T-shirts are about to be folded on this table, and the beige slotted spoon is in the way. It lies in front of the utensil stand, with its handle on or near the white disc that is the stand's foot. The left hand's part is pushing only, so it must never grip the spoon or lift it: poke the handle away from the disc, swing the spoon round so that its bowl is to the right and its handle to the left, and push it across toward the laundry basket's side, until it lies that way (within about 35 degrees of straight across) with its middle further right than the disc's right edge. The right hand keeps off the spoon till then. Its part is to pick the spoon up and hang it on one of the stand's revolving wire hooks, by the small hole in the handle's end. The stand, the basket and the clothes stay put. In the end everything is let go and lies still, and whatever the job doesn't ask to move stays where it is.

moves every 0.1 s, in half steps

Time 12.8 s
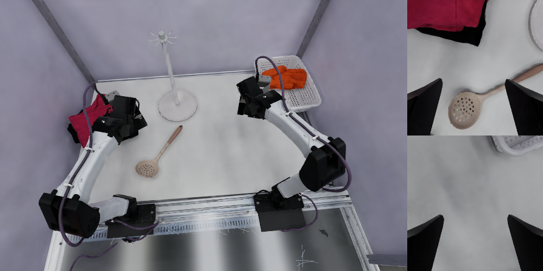C561 R552688381529573562595488470084 L422683361466572561585496552084

R513500493500492502466 L504506500496508502460
R527500486498484504466 L508514501492516501460
R548496473498472506476 L516526501484528505460
R566482469501462510500 L522536504477538506460
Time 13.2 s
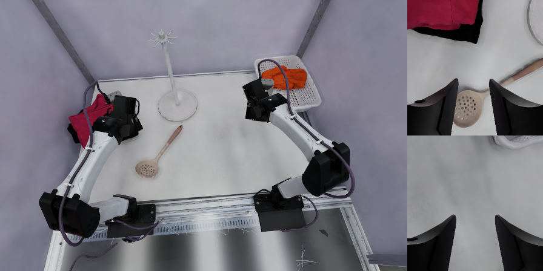C561 R557690377524576560596487477050 L423685361470574561589498546032

R568476469503454512500 L524544504471546508460
R564478470503446514500 L524544504471550508476
R554484472501440512500 L524540504471552508500
R550492471499436512500 L522538504474552506500
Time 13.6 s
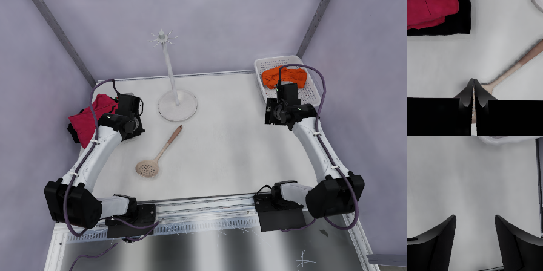C561 R570687371511578562599493490050 L427691361479581555596505528000

R548494469499432512500 L522536504474552506500
R549496463499430512500 L520532505474552506500
R522498471499444510500 L522528506474552506500
R493496483503456508500 L522524508476552506500
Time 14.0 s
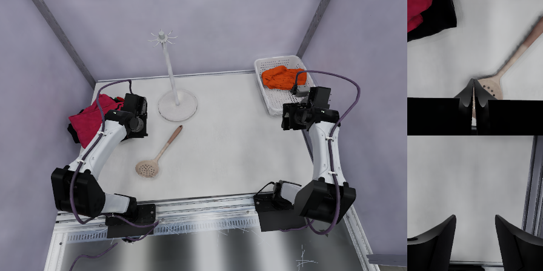C561 R583688365493580560599499512050 L430699361490589544599511500000

R474490498506468504500 L521518510476552504500
R476488504508478505500 L523518510478554504500
R484488505506486502500 L526520508476554504500
R488488505506490502500 L526522506476554504500
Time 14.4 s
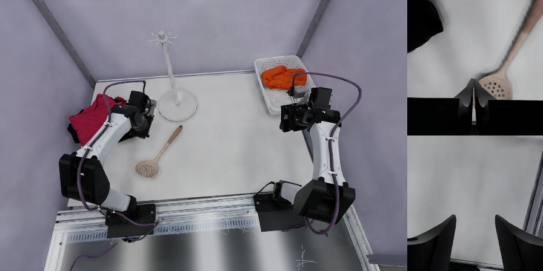C561 R581688365486579559598501522050 L432704361496594534596513476000

R492488505506494502500 L526522506476554504500
R494488506504496502500 L528522504476554504500
R498490504 L532528504474556504500
R500490504 L534534502474556502500
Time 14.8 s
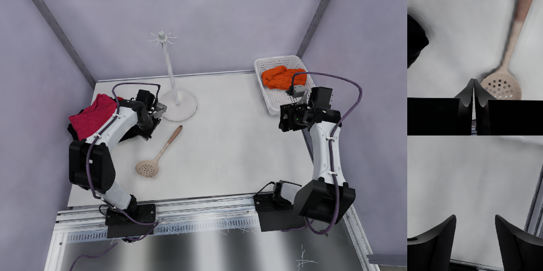C561 R580687365484578560597501525050 L435710362500598521587511453000

R502496502 L534546502478546500500
L534550500484536499500
L532546502490526499500
L528538506494520498500
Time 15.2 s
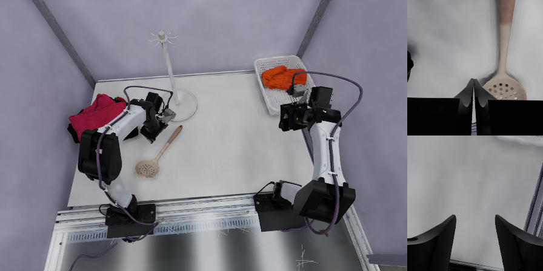C561 R580686365483578560597501525050 L439717362501599512578507438000

L524538506496514498500
L518536503498508496500
L516534499498506496500
L516530499498506496500
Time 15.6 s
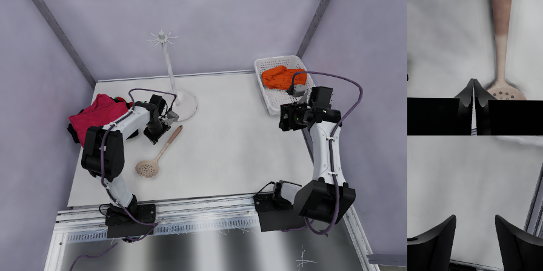C561 R580686365483578560597501525050 L441721363501599511577506436000

L516526499498504496500
L516526499
L514526497
L514526497
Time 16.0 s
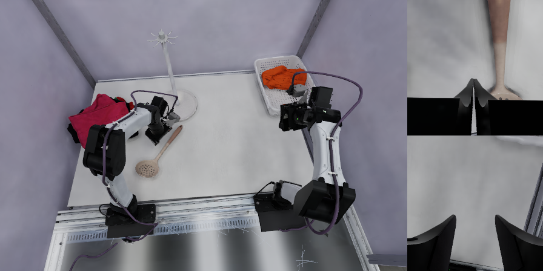C561 R580686365483578560597501525050 L442724363502599511576506435000

L512520497
L512514495
L510510495
L508510495
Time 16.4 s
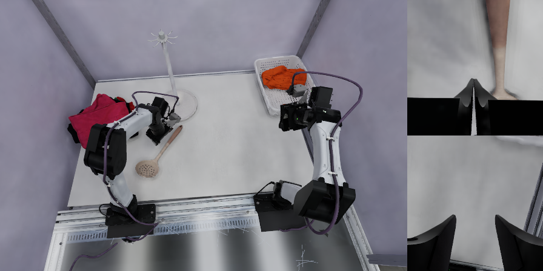C561 R580686365483578560597501525050 L442725364502599512576506435000

L509508493
L509508493
L507508492
L504506494
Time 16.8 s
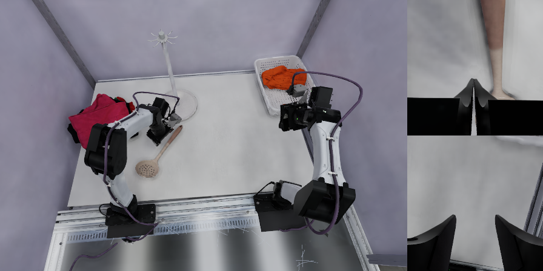C561 R580686365483578560597501525050 L443726363503599511575505434000

L502504496
hold
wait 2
L500504498
L502510496
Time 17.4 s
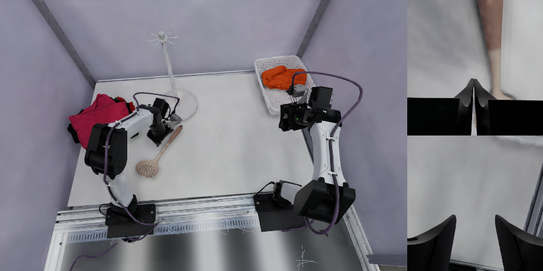C561 R580686365483578560597501525050 L444727362503599510575504434000

L502512496
L502514496
L502516498
L502514498
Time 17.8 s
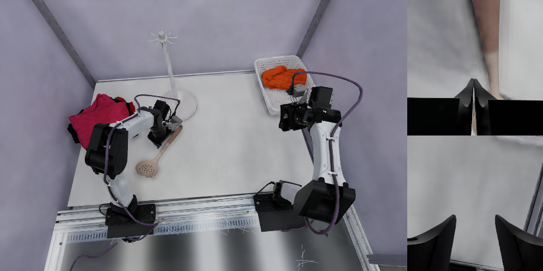C561 R580686365484578560597501525050 L444729361503599510575504434000

L502516500
L502516502
L500514504
L500514502
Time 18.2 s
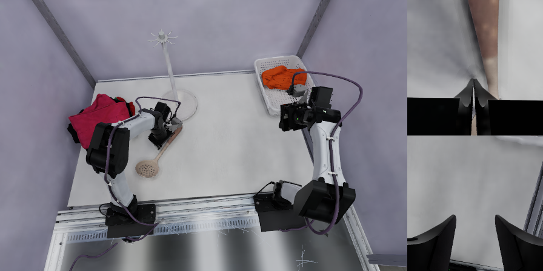C561 R580686365484578560597501525050 L444731361503600509575504434000

L500514504
L500512504
L500514504
L500500500
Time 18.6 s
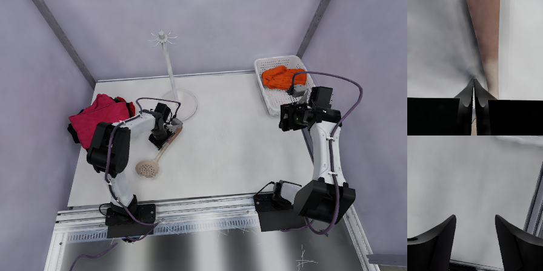C561 R580686365484578560597501525050 L444733361503599510575504434000

hold
L500498500
L500496500
L500494500
L500492500
L500490500
L498488500
L498486500
L498484500
L498482500
L498482500
L498482500
L508478497
L517474491
L533474486
L543474485504500498500
L533476492504498496500
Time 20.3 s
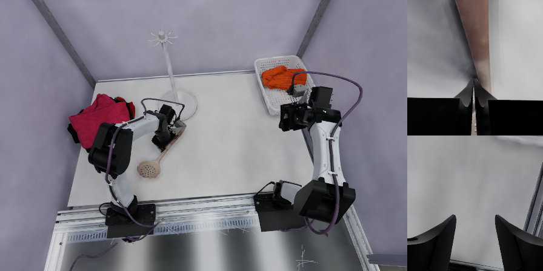C561 R580686365484578560597501525050 L449732358503600507574503433000

L533476492504498496500
L529478492504496496500
L531480490504496496500
L524480494504498496500
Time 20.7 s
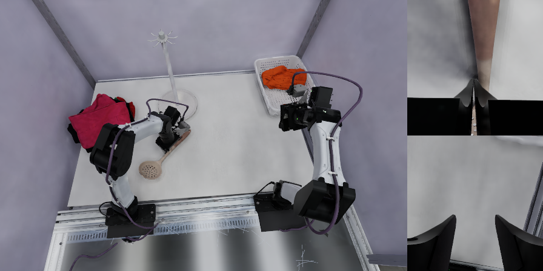C561 R580686365484578560597501525050 L453732356504600507574502433000

L520480495504498496500
L516482497504496496500
L518482495
L521482493
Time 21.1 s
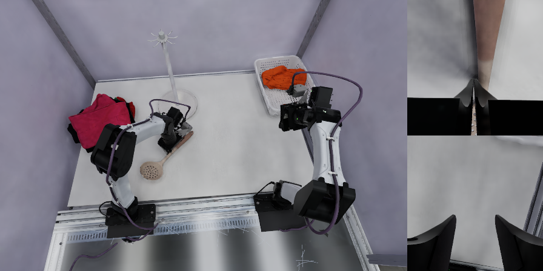C561 R580686365484578560597501525050 L455732355504600507575502434000

L521482493
L519482493
L514482497
L508482501
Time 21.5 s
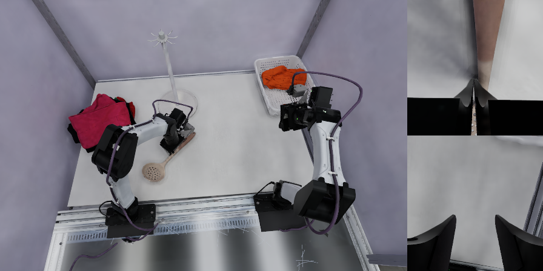C561 R580686365484578560597501525050 L458731353504600507575502434000

L502482502
L502482502
L502482504
L502482504
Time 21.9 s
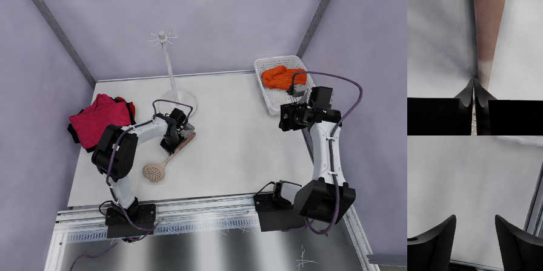C561 R580686365484578560597501525050 L458731353505600508575502434000

L500484504
L500490502
L500496502
hold
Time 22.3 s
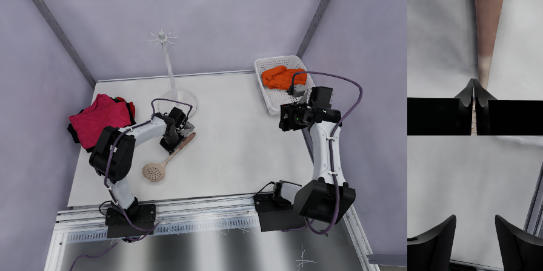C561 R580686365484578560597501525050 L459729353505599509575502434000

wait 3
L488500499500510502500
L478498498502518504500
L454496493502528506500
L435496485503534508500
L411496480503528508500
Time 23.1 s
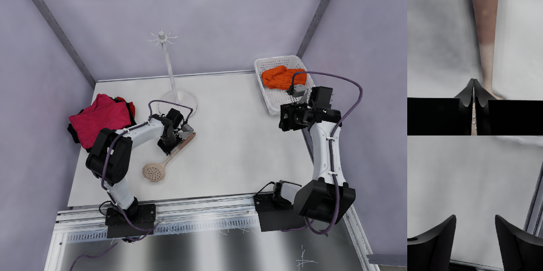C561 R580686365484578560597501525050 L454728351505599509568503427000

L401498483503520508500
L422502493504514506500
L432504491504510506500
L443508490502510504500
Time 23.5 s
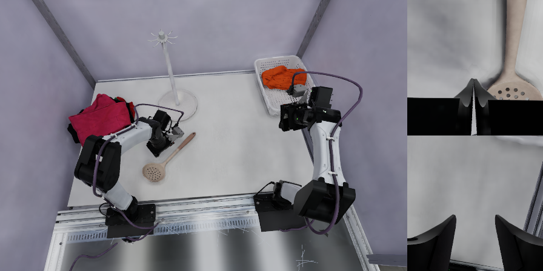C561 R580686365484578560597501525050 L443728349503599509565505424000

L443508486502508504500
L451506491504506504500
L463506489504506504500
L471508488504506504500
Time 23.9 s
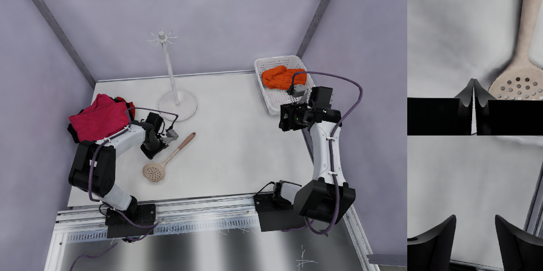C561 R580686365484578560597501525050 L437728346503599510564506423000

L473508488
L473508490
L473508490
L475508490
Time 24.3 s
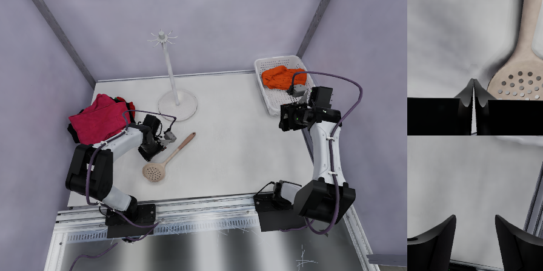C561 R580686365484578560597501525050 L435728344502599510563506423000

L475508488
L478508492
L482508497
L486508501
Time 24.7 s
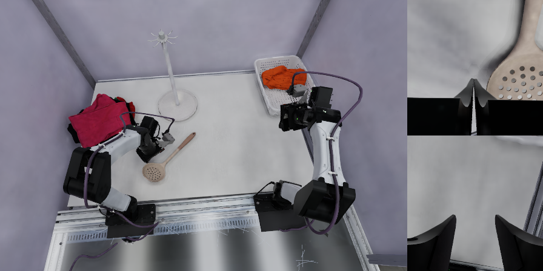C561 R580686365484578560597501525050 L433728343502599510563506423000

L488508501
L488508501
L490508501
L494504502
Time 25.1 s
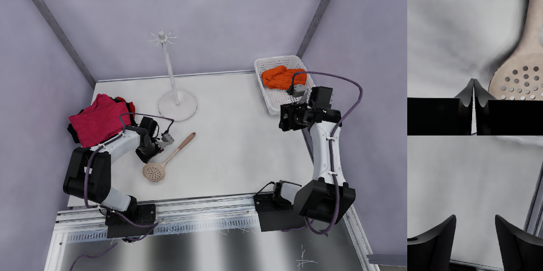C561 R580686365484578560597501525050 L432729343502599510563507422000

L496502502
hold
hold
hold
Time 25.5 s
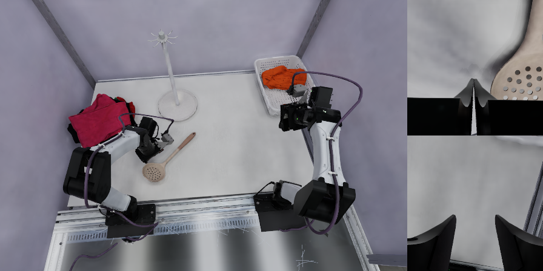C561 R580686365484578560597501525050 L432729343502599511562508422000

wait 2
L505502492
L507506486
L514506475498492498500
L520504467498484496500
L529500462500470494500
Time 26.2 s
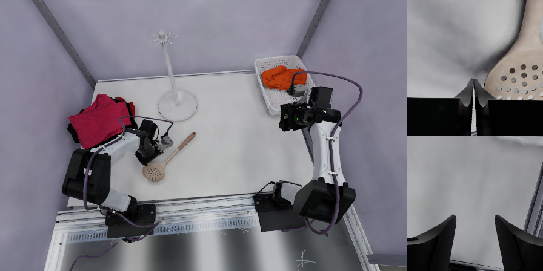C561 R580686365484578560597501525050 L432730339501600510565506424000

L535498458501460492500
L537500456499452490500
L539500457497448490500
L530500468497460492500
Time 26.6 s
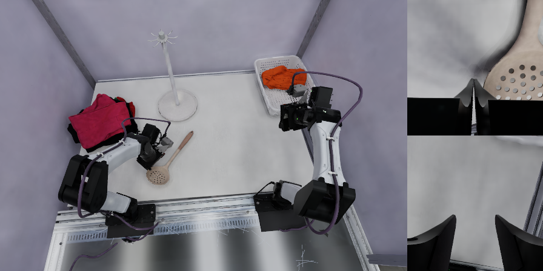C561 R580686365484578560597501525050 L435730334502599511576505436000

L532502468495462492500
L530502470495464492500
L532502468493464491500
L528500474494472494500
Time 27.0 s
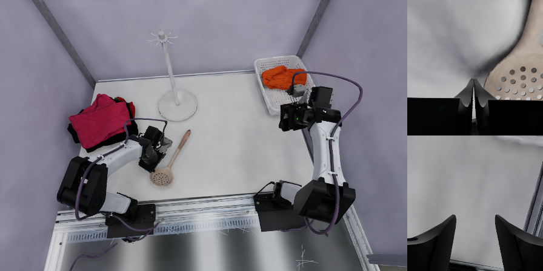C561 R580686365484578560597501525050 L439730331502599510587503450000

L526500478494476494500
L524500476494478494500
L524500476494478494500
L526500476494478494500
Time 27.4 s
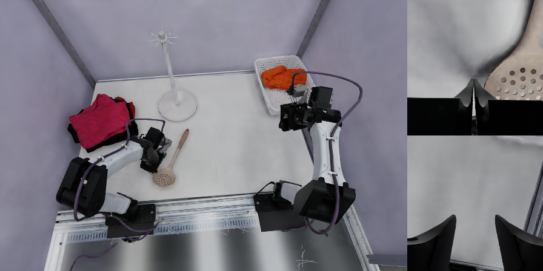C561 R580686365484578560597501525050 L440730329503599510590502457000

L528500476494478494500
L524500478494482494500
L517500481494488494500
L513498485494492496500
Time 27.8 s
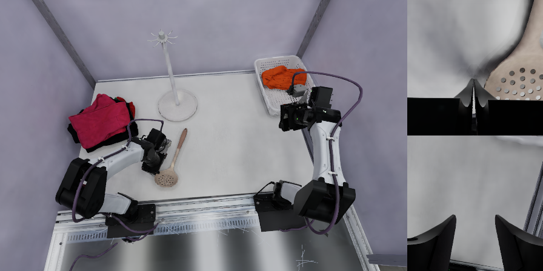C561 R580686365484578560597501525050 L443731328503599510594500465000

L513498487494494496500
L511498489494496496500
L511498489494498496500
L509500491
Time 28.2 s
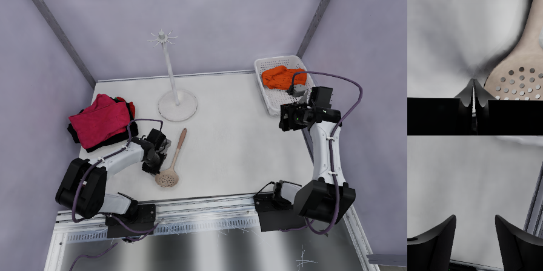C561 R580686365484578560597501525050 L443731327504600509594499466000

L507500492
L504498496
hold
hold
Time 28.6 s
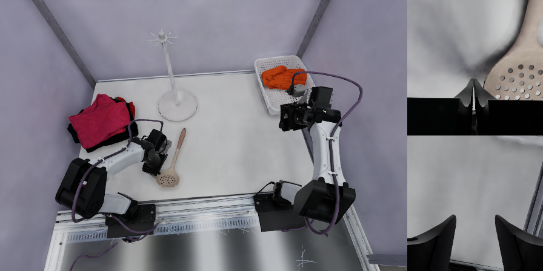C561 R580686365484578560597501525050 L444730326505600507594497467000

hold
L500500504
L500500504
L500500504
L500500504
L500500504
L500500504
L500500504
L500500504
L502500504
L502500504
L500500504
L500500504
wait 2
L507500517
L510500529502504502500
L520502552502506502500
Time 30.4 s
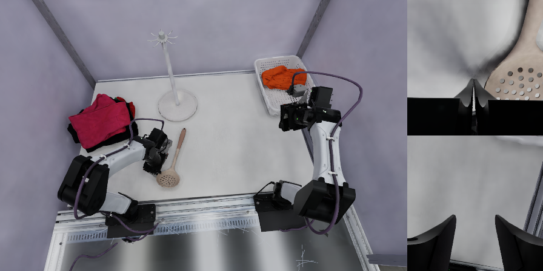C561 R580686365484578560597501525050 L444731327505600506594497467000

L527502566504510500500
L537502569504510500500
L544502563504510500500
L549502551502506498500
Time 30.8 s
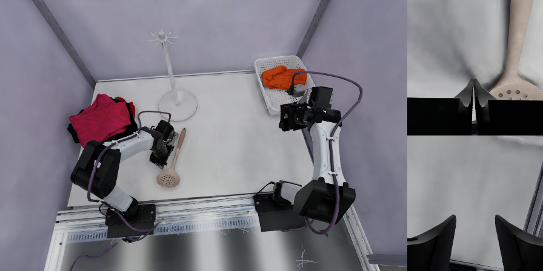C561 R580686365484578560597501525050 L451732338505600507593498463000

L551502542
L549502517500492498500
L548500497498482498500
L548498477496474496500
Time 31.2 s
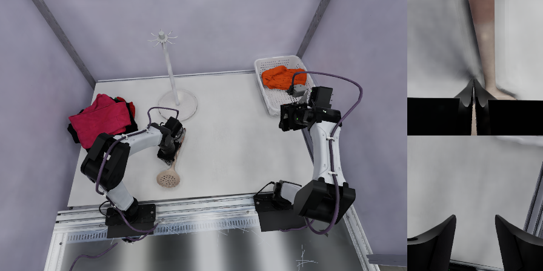C561 R580686365484578560597501525050 L458732341506600507593497463000

L548498471496468496500
L553498466494460496500
L557498462492456495500
L565498460492448493500
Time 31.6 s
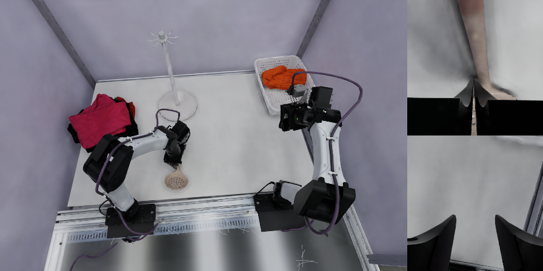C561 R580686365484578560597501525050 L465732337507600507597495475000

L571498463490442493500
L577500465490436495500
L580500469488434493500
L582498474488432495500
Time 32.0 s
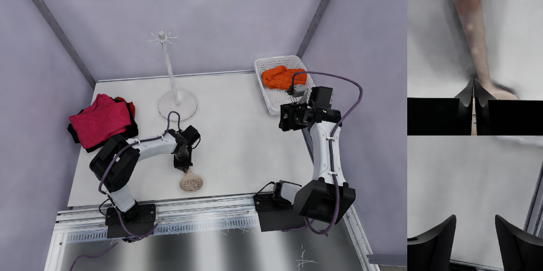C561 R580686365484578560597501525050 L478732332508599506600492502000

L582498478488430495500
L585496486488432495500
L585498490488434495500
L584498498490450497500
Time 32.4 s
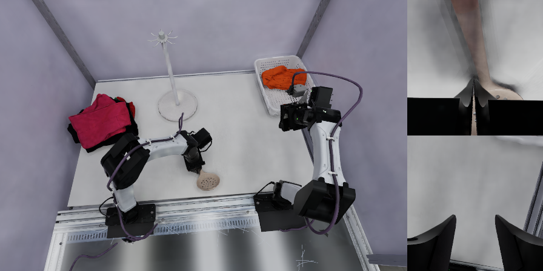C561 R580686365484578560597501525050 L492732331509599506595489529000

L586498502490464499500
L586498510492478501500
L583498514494488502500
L577500521494492504500
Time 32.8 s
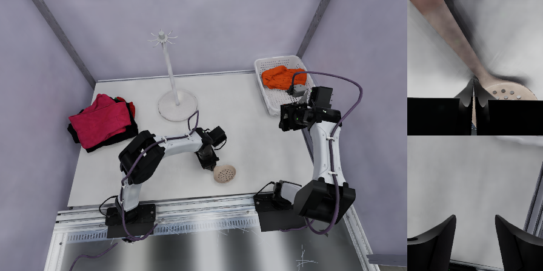C561 R580686365484578560597501525050 L507732335511599506592487538000

L570500525494494506500
L560500528494494506500
L546502527494494506500
L531502518493494508500
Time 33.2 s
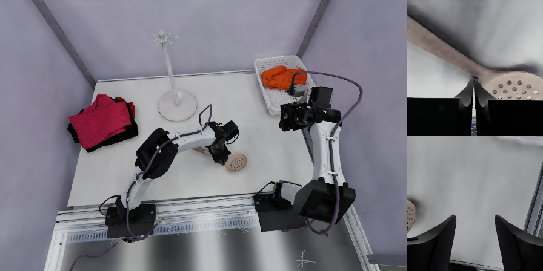C561 R580686365484578560597501525050 L519732341512599506591486539000

L512502507493496508500
L508502505496496504500
L504502504496496502500
L509500509
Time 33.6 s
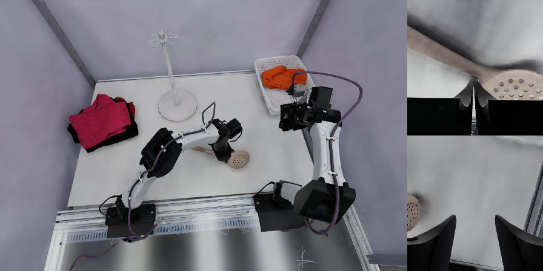C561 R580686365484578560597501525050 L522732343512599506591487539000

L511502511498496500500
L509502509498496498500
L506502506
L509502511498494498500
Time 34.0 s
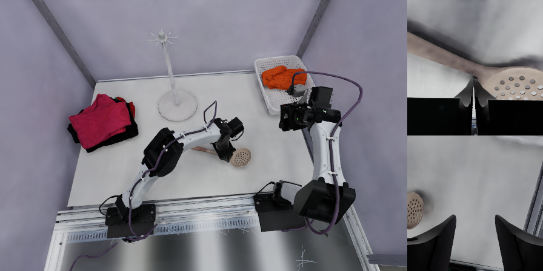C561 R580686365484578560597501525050 L524732345513599506591486539000

L513502513500496496500
L509502509
L504502504
L504500504
L504500504
L504500504
L504500504
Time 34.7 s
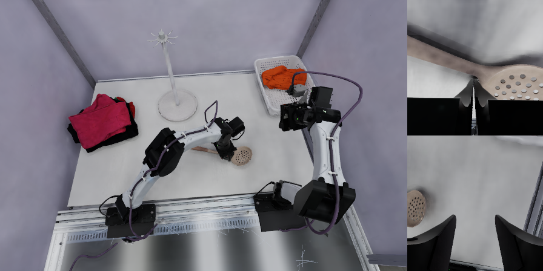C561 R580686365484578560597501525050 L526732346514599507590484540000

hold
hold
hold
hold
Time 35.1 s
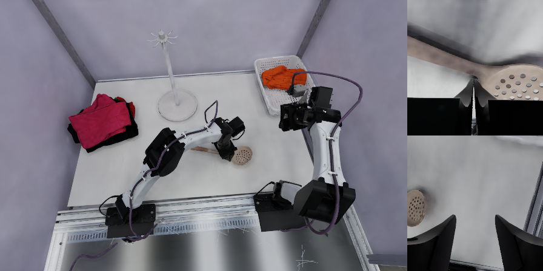C561 R580686365484578560597501525050 L526732346514599506590484540000

hold
R476506498498492498495 L488476499
R454512497496484496495 L480454497
R430520495494476494500 L462432497
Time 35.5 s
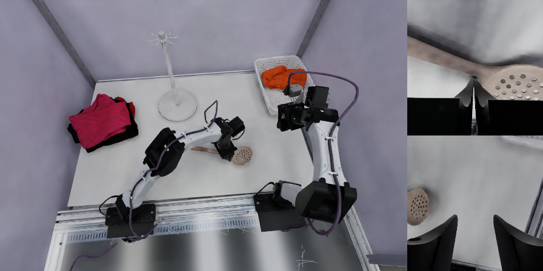C561 R576686365481579559595500531046 L526732346514599506590485541000

R422528493493474491500 L444408494
R424534491491474489500 L432388493
R428536493491476489500 L418388490
R430536495491476489500 L409406484
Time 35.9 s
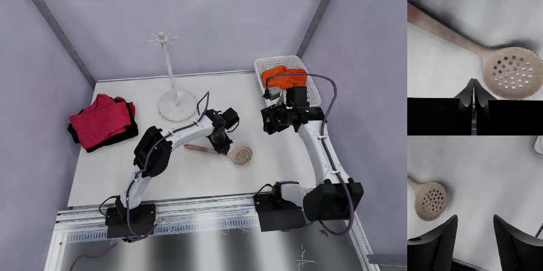C561 R562689364474582552588498548046 L520718348517598509588480543000

R430538497491476489500 L401426479495506508500
R430536497491476489500 L397438477495506510500
R430536497493476489500 L397438477495508510500
R432534499493476489500 L397434475497510508500
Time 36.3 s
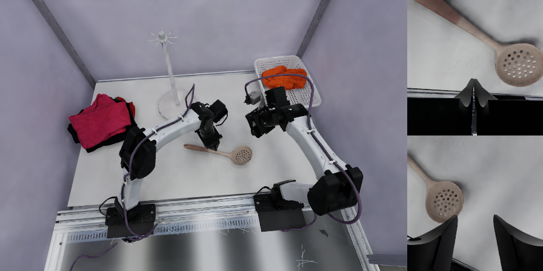C561 R551694363470585543579497561046 L509710349516598509588482545000

R430530501495476490500 L395436477499510508540
R428526501495474490500 L392440474501512508540
R425520505497474492500 L390448474501512510540
R425514509499474492500 L388458474505514512540
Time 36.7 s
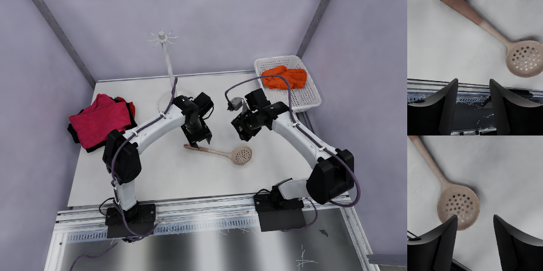C561 R538700361468589531566498575046 L495700350516598511588481543048

R425512509499472492500 L388464474507516513540
R423514509499472492500 L384472474509518515528
R423516507499470492500 L381478478513518517506
R423518505499468492500 L379484482517518519500
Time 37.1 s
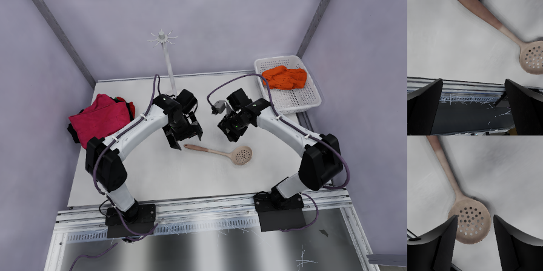C561 R527702360467591524556499583046 L483695349514598514590481540083

R424520503499468492500 L379490482517520521500
R422520503499468492500 L383492484519520521500
R422522501497466490500 L385492488521520521500
R422524501497466490500 L386494490523522522500
